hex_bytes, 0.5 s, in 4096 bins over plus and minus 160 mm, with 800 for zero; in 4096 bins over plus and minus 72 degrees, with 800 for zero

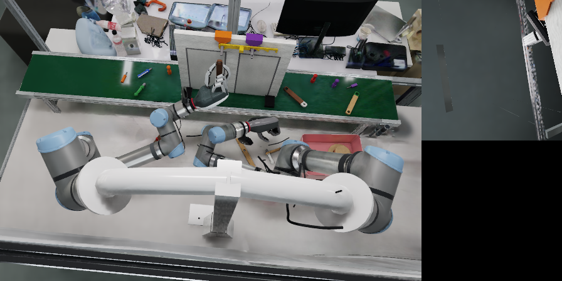R 326 1441 647, 30 95 -9, 79 -20 58, 36, tips -35 103 202, -33 156 203, -24 122 123, -46 121 109, -64 115 91. L 43 1065 816, 10 -58 81, 99 1 -12, 25, tips 40 109 195, 37 149 196, 26 121 119, 47 120 105, 66 113 87. Camera 1623, 0 92 40, 100 0 0

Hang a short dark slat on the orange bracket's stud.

9FD46DCD0907A838FE89B8008008008008008008008008008008008008008008007A480F88480280D803FFF800800800800800800800800800800800800800800800
